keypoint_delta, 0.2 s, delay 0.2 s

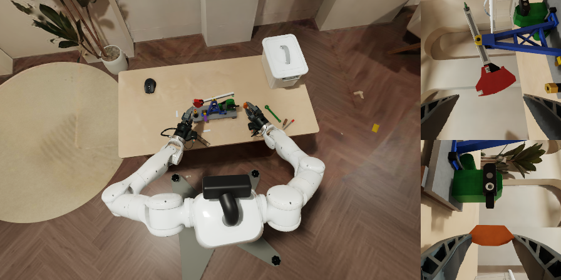R 205 1193 628, -58 4 82, 1 -100 6, 57. L -106 1096 544, 37 2 93, -5 100 0, 85. Camera 1280, 0 94 33, 100 0 0

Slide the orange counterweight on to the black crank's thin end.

R489502505496455500494538493 L500500500500504500500495500
